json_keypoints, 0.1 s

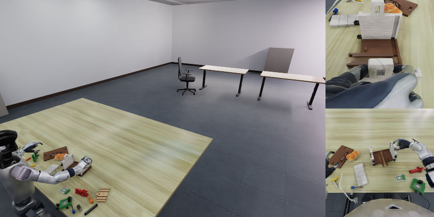R 391 -79 115, -15 81 -57, 98 20 4, 33, tips -3 72 135, -1 119 133, -11 81 86, -26 81 86, -39 85 77. L 239 248 218, 76 -24 -60, 65 15 75, 43, tips -1 70 136, -1 127 135, 12 82 88, 27 82 88, 40 86 79. Camera -206 -1270 1109, 76 50 -41, 55 -84 0
{"right": {"points": [408.6, -175.7, 183.9, 365.0, -84.5, 113.9, 417.2, -73.6, 115.9], "thumb": [-3.1, 72.2, 135.2], "index": [-1.2, 119.4, 133.2], "middle": [-11.5, 80.7, 86.5], "ring": [-26.4, 81.3, 85.7], "little": [-39.3, 84.9, 76.8]}, "left": {"points": [148.5, 277.1, 290.1, 259.8, 252.5, 241.1, 219.2, 242.9, 194.1], "thumb": [-0.6, 69.6, 135.8], "index": [-0.6, 127.2, 135.1], "middle": [11.7, 81.7, 87.9], "ring": [26.8, 82.0, 88.1], "little": [40.1, 85.5, 79.3]}}

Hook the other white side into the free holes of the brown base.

{"right": {"points": [408.6, -175.7, 183.9, 362.1, -85.1, 113.8, 420.0, -73.0, 116.0], "thumb": [-3.1, 71.9, 135.3]}, "left": {"points": [148.5, 277.1, 290.1, 261.0, 252.7, 242.5, 218.0, 242.6, 192.7], "thumb": [-0.5, 70.2, 135.6]}}
